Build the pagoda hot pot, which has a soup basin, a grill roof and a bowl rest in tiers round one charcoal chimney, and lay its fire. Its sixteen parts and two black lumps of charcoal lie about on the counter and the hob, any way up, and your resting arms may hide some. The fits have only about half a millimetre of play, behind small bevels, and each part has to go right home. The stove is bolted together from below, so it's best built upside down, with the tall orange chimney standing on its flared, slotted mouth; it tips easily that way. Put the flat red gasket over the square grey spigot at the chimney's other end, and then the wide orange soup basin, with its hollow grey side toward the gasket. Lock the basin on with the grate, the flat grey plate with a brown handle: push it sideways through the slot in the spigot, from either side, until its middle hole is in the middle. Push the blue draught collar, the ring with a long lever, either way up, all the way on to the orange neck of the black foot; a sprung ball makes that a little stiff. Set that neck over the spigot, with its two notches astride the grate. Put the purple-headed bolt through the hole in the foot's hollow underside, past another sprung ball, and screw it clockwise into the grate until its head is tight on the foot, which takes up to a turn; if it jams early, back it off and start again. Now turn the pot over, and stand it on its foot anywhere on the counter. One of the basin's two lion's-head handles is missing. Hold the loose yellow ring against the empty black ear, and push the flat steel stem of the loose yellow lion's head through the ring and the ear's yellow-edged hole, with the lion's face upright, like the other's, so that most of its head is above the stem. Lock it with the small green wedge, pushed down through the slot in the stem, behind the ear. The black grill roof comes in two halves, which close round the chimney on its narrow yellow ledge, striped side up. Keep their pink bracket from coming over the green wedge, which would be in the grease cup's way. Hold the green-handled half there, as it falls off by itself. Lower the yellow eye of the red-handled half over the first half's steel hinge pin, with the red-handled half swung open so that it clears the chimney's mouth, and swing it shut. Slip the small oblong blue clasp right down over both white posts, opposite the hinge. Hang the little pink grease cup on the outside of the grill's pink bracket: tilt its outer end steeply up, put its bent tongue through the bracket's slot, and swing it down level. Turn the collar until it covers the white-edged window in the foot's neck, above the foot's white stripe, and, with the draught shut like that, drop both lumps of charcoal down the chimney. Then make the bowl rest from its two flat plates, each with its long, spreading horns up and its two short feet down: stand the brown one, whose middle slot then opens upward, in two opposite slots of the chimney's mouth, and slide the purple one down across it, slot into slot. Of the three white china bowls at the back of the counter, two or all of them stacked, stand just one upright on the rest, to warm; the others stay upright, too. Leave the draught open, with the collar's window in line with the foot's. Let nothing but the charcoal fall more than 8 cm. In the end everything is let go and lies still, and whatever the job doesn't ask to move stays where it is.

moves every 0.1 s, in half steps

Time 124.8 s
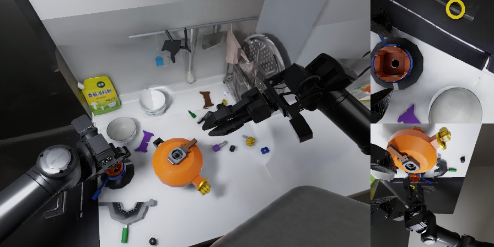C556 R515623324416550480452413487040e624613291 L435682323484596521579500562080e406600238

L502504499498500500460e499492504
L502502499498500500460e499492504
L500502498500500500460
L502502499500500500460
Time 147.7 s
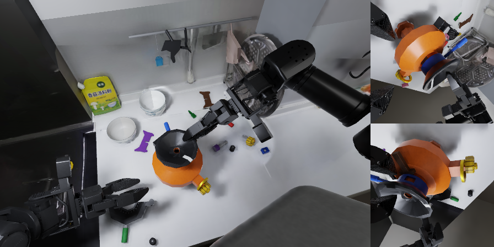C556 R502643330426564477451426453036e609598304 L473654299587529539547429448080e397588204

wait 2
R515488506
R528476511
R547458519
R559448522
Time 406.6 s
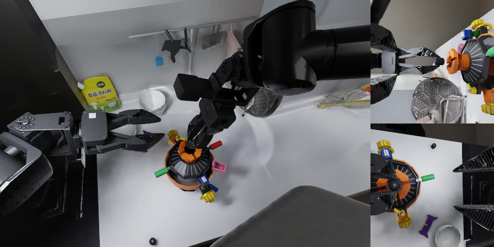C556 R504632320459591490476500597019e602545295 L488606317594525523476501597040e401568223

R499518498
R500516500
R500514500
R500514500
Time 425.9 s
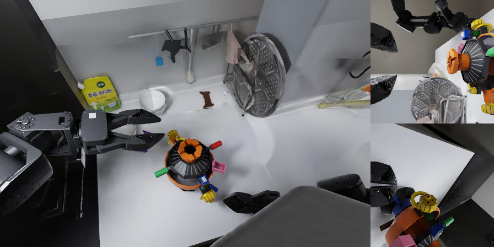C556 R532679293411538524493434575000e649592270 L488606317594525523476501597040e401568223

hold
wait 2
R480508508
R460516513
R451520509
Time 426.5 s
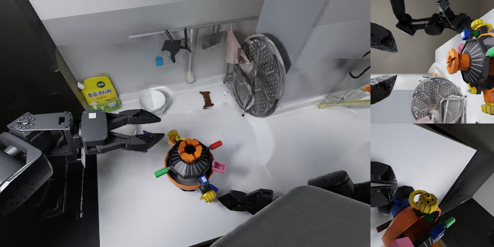C556 R527681295411538525493434575000e644593277 L488606317594525523476501597040e401568223

R451522507
R470518515
R488512524
R514506536502512499500
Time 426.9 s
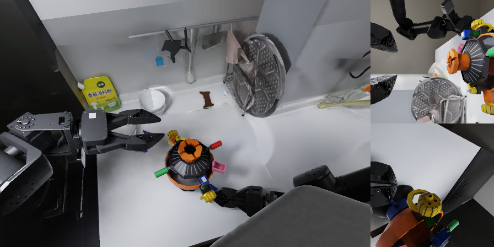C556 R523684300411538526494434575000e638595285 L488606317594525523476501597040e401568223

R530500540502524500500
R534500541500530502500
R531502542498530500500
R526502547499528498500
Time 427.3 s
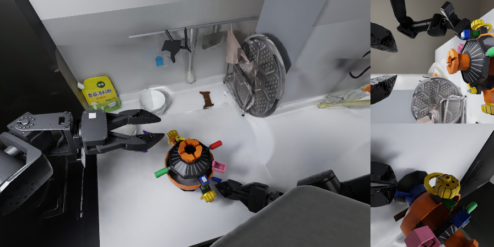C556 R529685309418538544509434574000e640596282 L488606317594525523476501597040e401568223

R521500552500528500500
R510498552500530502500
R505500548500528500500
R498496526500514500500
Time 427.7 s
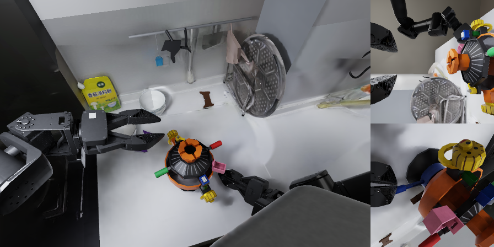C556 R532685320429538559524434571000e638598284 L488606317594525523476501597040e401568223

R494496523500514502500
R495500530500520500500
R492498527500518500500
R492496515500510502500
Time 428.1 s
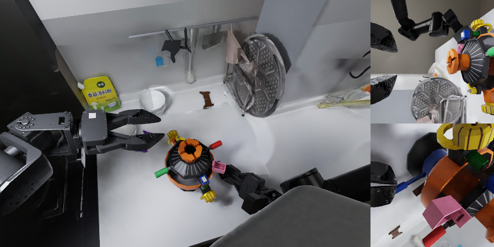C556 R531684325437538568533434567000e635600287 L488606317594525523476501597040e401568223

R493498513500508502500
R494502515500510500500
R492500515500510500500
R493500511500508500500
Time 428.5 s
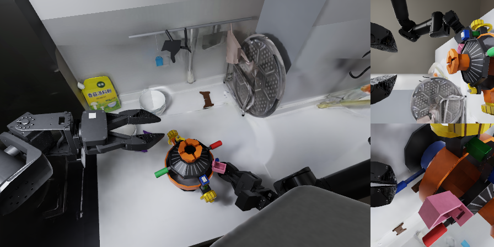C556 R530684328441537572537434565000e632601289 L488606317594525523476501597040e401568223

R495498511500508500500
R495500511500508500500
R495498511502506500500
R496500507500504500500
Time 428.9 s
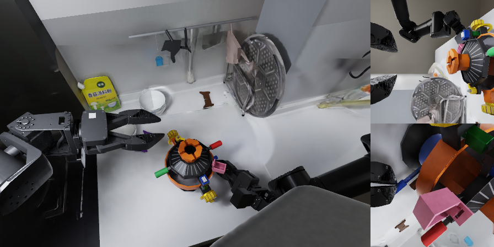C556 R529684330445537575541434563000e630602291 L488606317594525523476501597040e401568223

R499500504
hold
hold
hold
R513494480
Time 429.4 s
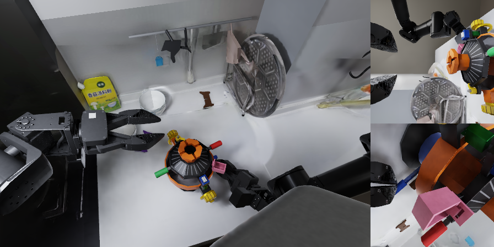C556 R530684330446537575541434563000e630602291 L488606317594525523476501597040e401568223

R523488464
R520492466
R517490473
R516488477
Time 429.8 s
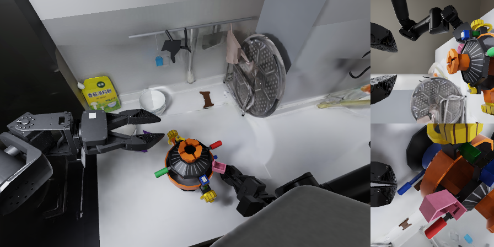C556 R534682324446538575541434563000e634601288 L488606317594525523476501597040e401568223

R515490479
R512492484
R509492488
R509494490
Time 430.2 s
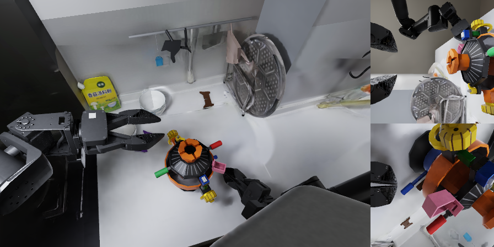C556 R536680321446538575541434563000e636600285 L488606317594525523476501597040e401568223

R509494490
R509494490
R506494491
R506496493
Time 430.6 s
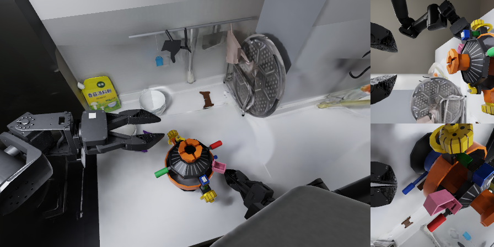C556 R537680319446538575541434563000e638600284 L488606317594525523476501597040e401568223

R505498495
R502498499
hold
hold
R512512526497510493540
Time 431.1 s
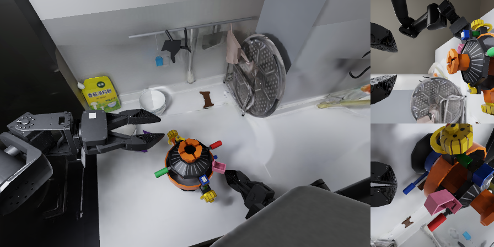C556 R538680319447539576541434563003e638600284 L488606317594525523476501597040e401568223

R525524551495520486540
R518518554496520489540
R511504556496518493530
R510494564493518494518
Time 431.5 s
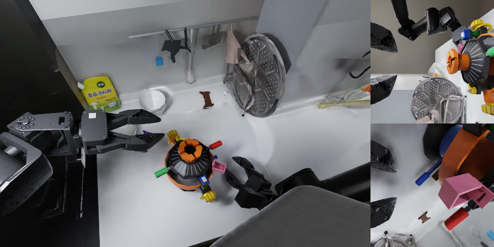C556 R543684330462547580545434560050e634600288 L488606317594525523476501597040e401568223

R509482576495518497510
R504484554498512500500
R502484554500510502500
R504486563496514501500
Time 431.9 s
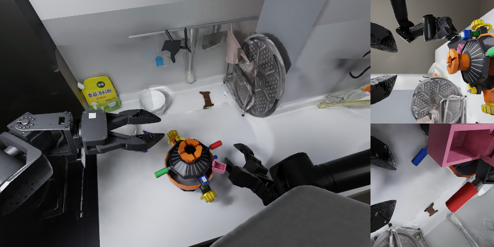C556 R545682342471550582550435557056e631597291 L488606317594525523476501597040e401568223

R503478577496516501500
R497482555498510501500
R497484555497512503500
R497488563495516505500
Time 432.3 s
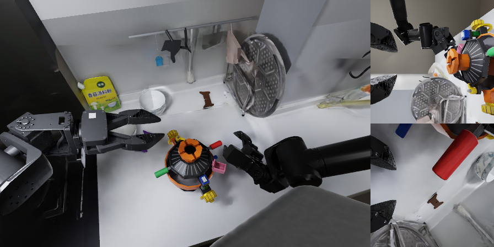C556 R545680354479553582557438554056e628595294 L488606317594525523476501597040e401568223

R496480577496516507500
R498486553497510505500
R497488555497512505500
R493492564494516509500
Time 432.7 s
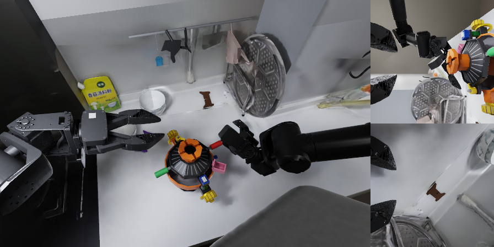C556 R545678366485556582564443551056e624594297 L488606317594525523476501597040e401568223

R492486578493518511500
R493490554496512507500
R492492553496514509500
R490502561492518515500
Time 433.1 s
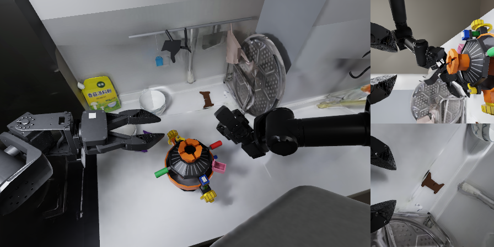C556 R544676378490559580574450545056e618594300 L488606317594525523476501597040e401568223

R487498573492520517500
R486508569490522518500
R480508569491524522500
R487508546492516515500
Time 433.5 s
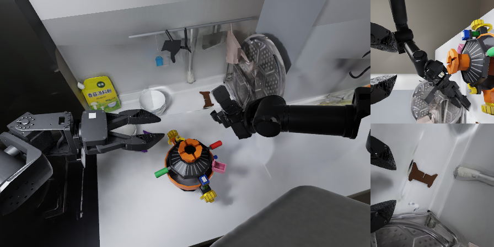C556 R541678392494563578586463536056e610596303 L488606317594525523476501597040e401568223

R487512538492516517500
R481516539491518522500
R482512531494514517500
R485510521494514517500
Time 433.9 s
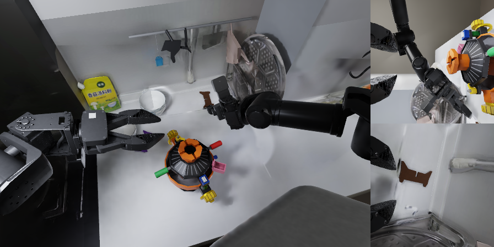C556 R538680398494566575593477528056e604599305 L488606317594525523476501597040e401568223

R481512518493514519500
R484510517494512517500
R487508511495508511500
R488506507495508511500
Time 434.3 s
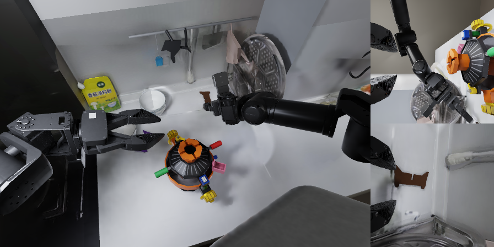C556 R535681401493569572597488521056e601601305 L488606317594525523476501597040e401568223

R486504505495508513500
R488504505497508512500
R488504505497508512500
R487506503495506511500
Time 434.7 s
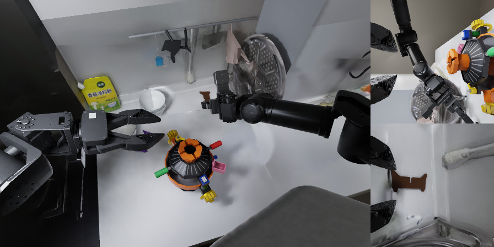C556 R533682402491570571599496516056e600603305 L488606317594525523476501597040e401568223

R489504504496506509500
R493502503499504506500
hold
hold
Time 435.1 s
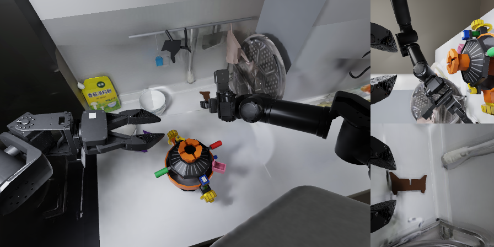C556 R532683402491571570599500514056e598603305 L488606317594525523476501597040e401568223

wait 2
R496516516
R496528528
R499524520
R501522515
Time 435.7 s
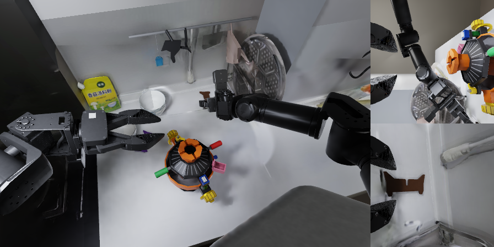C556 R531686407490570570599501513056e593605306 L488606317594525523476501597040e401568223

R498522516
R499522514
R501518513
R502514511
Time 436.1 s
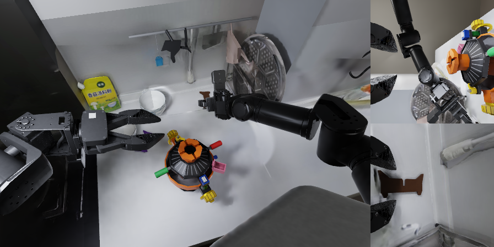C556 R530689410490570570599501513056e589607306 L488606317594525523476501597040e401568223

R500512508
R501512506
R501512506
R501512506
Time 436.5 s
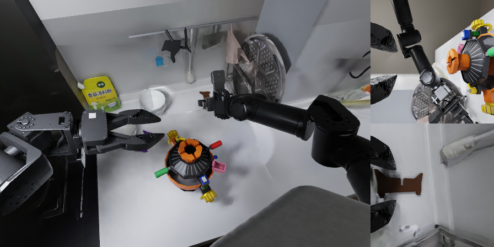C556 R530691412490570570599501513056e586608306 L488606317594525523476501597040e401568223

R501510504
R500506502500498498460
R500504500500498498460
R500502498498500500460
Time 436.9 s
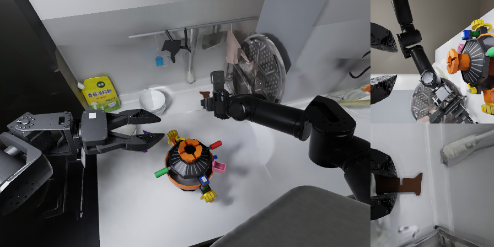C556 R530692412490570570599500514029e584608306 L488606317594525523476501597040e401568223

R500502498498500500471
R500502498500500500472
R500502498500500500472
R500502498500500500472
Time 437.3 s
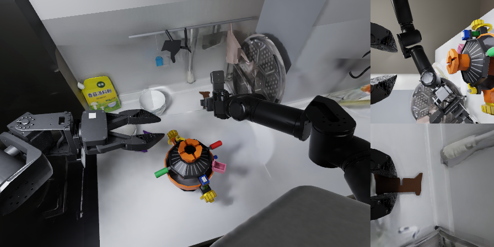C556 R530692412490570570599500514029e585608306 L488606317594525523476501597040e401568223

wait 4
R502476500
R502452500
R497430505
R492424508
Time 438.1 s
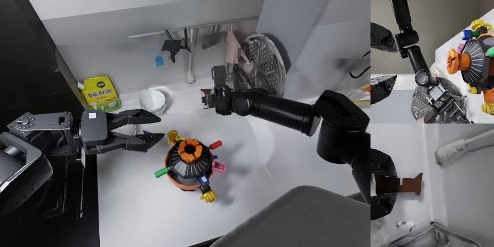C556 R531684411491571570599499514029e589604307 L488606317594525523476501597040e401568223

R494452507
R497476505
R498492501
R497494503
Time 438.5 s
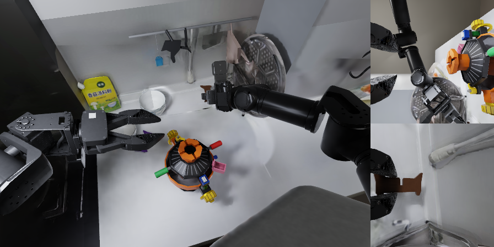C556 R530681412490571570599500514029e590602307 L488606317594525523476501597040e401568223

R497494503
R497494503
R495494503
R498494501
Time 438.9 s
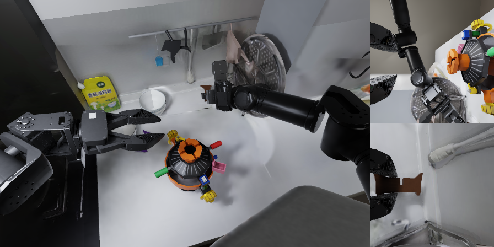C556 R530680412490571570599500514029e590602307 L488606317594525523476501597040e401568223

R498496501
hold
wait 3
L495504511505500505500e502496509
L485516536517502516500e510492527
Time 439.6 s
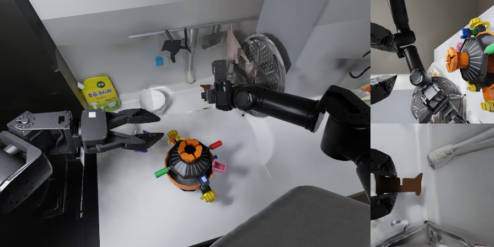C556 R530680412490571570599500514029e590602307 L487607319593528524476496597040e402567225

L476530566530506530500e520488554
L475544587540514540500e531488577
L482550592545522545500e542492592
L495558583544528547500e549502598
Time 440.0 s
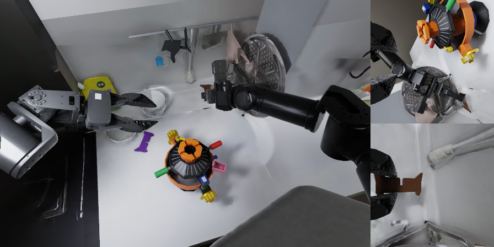C556 R530680412490571570599500514029e590602307 L482616335585547524495463593040e408566240

L506562569541532545500e552510592
L516558553534532537500e553516582
L518550537524528528500e546518564
L513532522512518517500e530514540
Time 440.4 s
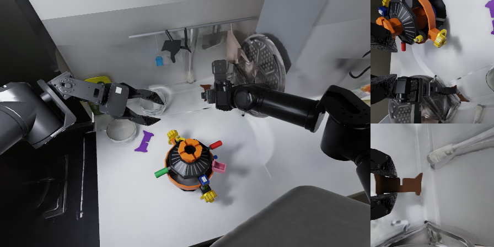C556 R530680412490571570599500514029e590602307 L484627344576563519525446580040e417568254

L508514510504506507500e512508517
L503504503
hold
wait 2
R497502493496498501490e502496500
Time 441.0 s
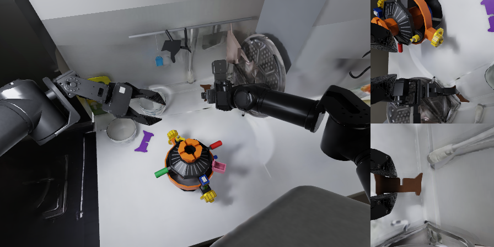C556 R530680412490571570599500514029e590601307 L485628345575564519527445579040e418569256

R489502477486494505490e505486503
R475496457476488513490e511476505
R462482434467482519490e518466504
R446464407459478525490e521456505
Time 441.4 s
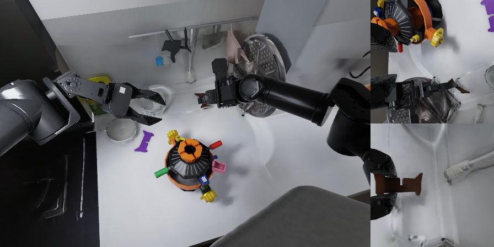C556 R522679398474582551596516523029e593596308 L485628345575564519527445579040e418569256

R431434385455474533490e524450504
R424406367454468537490e524448502
R427380357455466541490e527448498
R433356355459466542490e528450496
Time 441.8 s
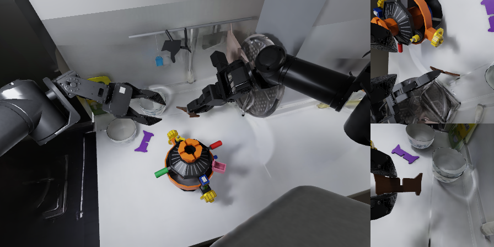C556 R506659368443581510579552533029e597586308 L485628345575564519527445579040e418569256

R450350363464468539490e526456494
R465358379471472536490e522462495
R482386410479478528490e518472494
R496434446488486516490e509484498
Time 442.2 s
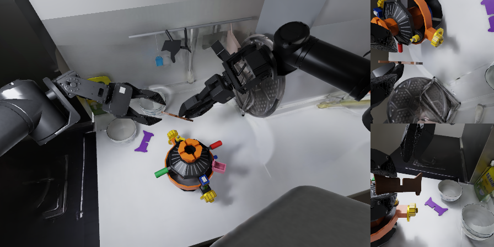C556 R499633344426565483558575534029e601579307 L485628345575564519527445579040e418569256

R500476484495496505490e502494499
R502496499
R503504503
R502504500
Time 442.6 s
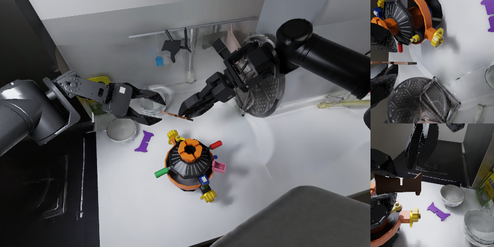C556 R499631343425564481556576533029e602578307 L485628345575564519527445579040e418569256

R502504500
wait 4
L506504501500500500485
L512510501500500500485
L516512500498502501488
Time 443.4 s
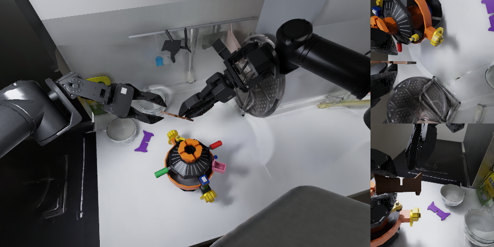C556 R499631343425564481556576533029e602578307 L486629345575564519527445579028e419569256

L516512500498502501495
L514510501
L510508502
L510508500
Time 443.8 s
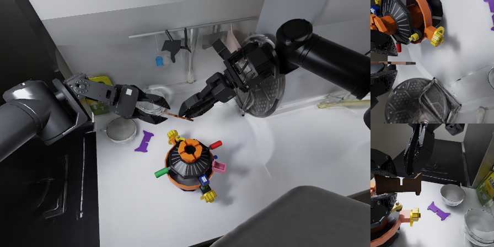C556 R499631343425564481556576533029e602578307 L489631346574564518528446579025e420569257

L510508502
L510508500
L510508500
L508508500
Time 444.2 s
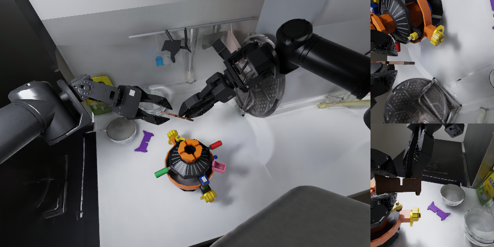C556 R499631343425564481556576533029e602578307 L490632346574564518527446579025e420570258

L508508500
L506506501
L508506502
L506504501
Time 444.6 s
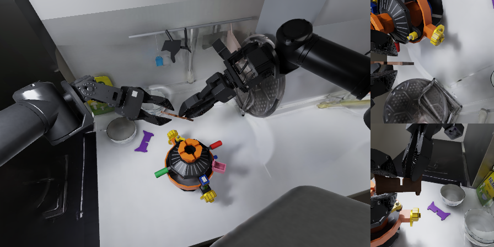C556 R499631343425564481556576533029e602578307 L492633346574564518528446579025e421570259

L504504501
L506506501
L508506502
L506506501
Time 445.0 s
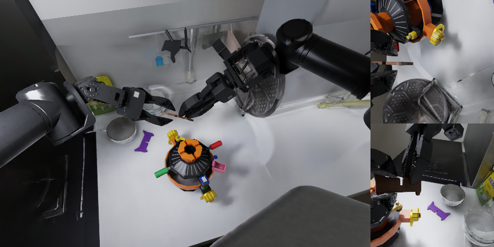C556 R499631343425564481556576533029e602578307 L493634346574564518528446579025e421570259

L506506501
L506506501
L504502501500500502475
L502500500500500502475
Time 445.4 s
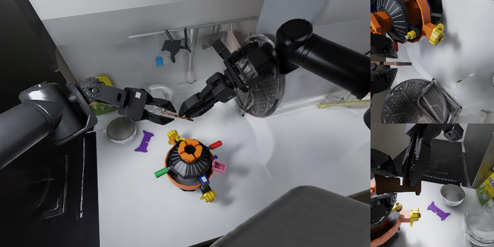C556 R499631343425564481556576533029e602578307 L493635347574565518527446580011e422570260

L502500499500500500484
hold
hold
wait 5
R500500500500500500516
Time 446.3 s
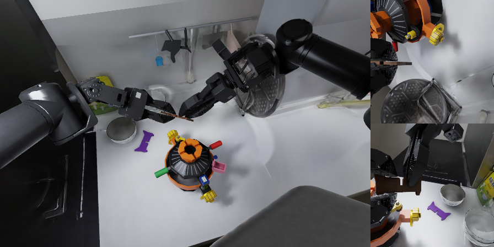C556 R499631343425564481556576533030e602578307 L493635347574565518527446580006e422570260

R500500500500500500516
R500500500500500500513
R500500500500500500506
hold
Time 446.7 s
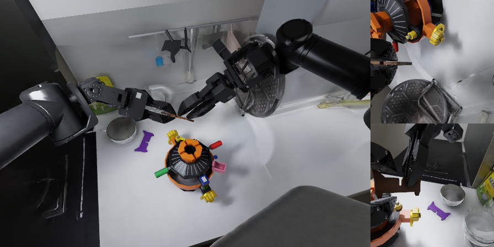C556 R499631343425564481556576533043e602578307 L494635346574565518528446580006e422570260

hold
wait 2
R519482505
R541464510
R551454518
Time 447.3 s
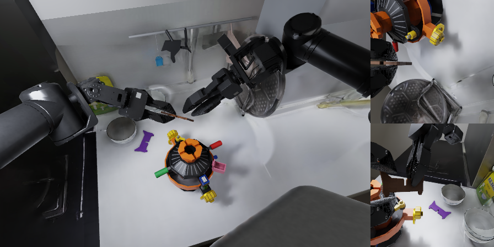C556 R504627344426564481556576533043e603577306 L493635347574565518528446580006e422570260

R552454516
R529472509
R509490506
hold
